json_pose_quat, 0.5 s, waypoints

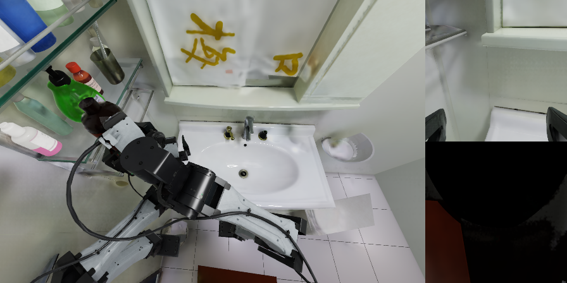R 250 104 527, 75 65 -10, 66 -75 2, 75. L 355 37 316, 100 2 -2, 2 -100 -2, 79. Camera 20 -94 828, 50 -5 -86, -16 -99 -4
{"right": {"position": [0.250, 0.104, 0.527], "rotation": [0.228, -0.690, -0.269, -0.632], "gripper": 0.075}, "left": {"position": [0.355, 0.037, 0.316], "rotation": [0.013, -0.714, -0.001, -0.700], "gripper": 0.079}}

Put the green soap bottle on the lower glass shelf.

{"right": {"position": [0.249, 0.129, 0.547], "rotation": [0.244, -0.678, -0.263, -0.641], "gripper": 0.052}, "left": {"rotation": [0.015, -0.714, -0.003, -0.700], "gripper": 0.080}}
